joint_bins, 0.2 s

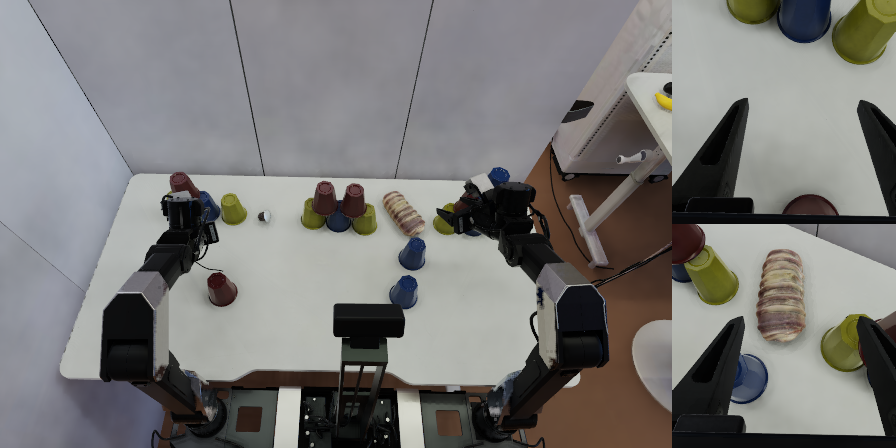R joints 4 97 -67 1 24 -11, 421 -234 188, 74 44 -51, 49 -87 -4, 72. L joints 2 90 -58 10 11 -11, 371 375 135, 69 21 -69, 29 -96 0, 72. Camera -149 50 962, 55 -1 -83, 1 -100 2

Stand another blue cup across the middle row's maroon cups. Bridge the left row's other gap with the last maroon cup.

132 129 158 91 138 124 190 118 113 154 118 133 123 189
